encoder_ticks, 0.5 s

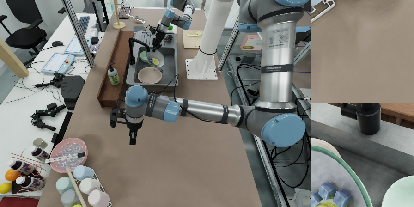R joints 23 -59 107 -74 87 51, 426 -46 163, 39 27 -88, 43 -90 -8, 7. L joints -90 -86 -101 -97 -134 -12, 493 788 275, 13 2 -99, 3 -100 -1, 87. Camera 378 1117 1003, 2 -58 -81, -100 -4 1
2308,1376,3265,1207,3042,2629,7,1028,1074,895,948,520,1911,87

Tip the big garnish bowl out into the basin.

2221,1304,3321,1246,2793,2366,0,1028,1074,895,948,520,1911,87
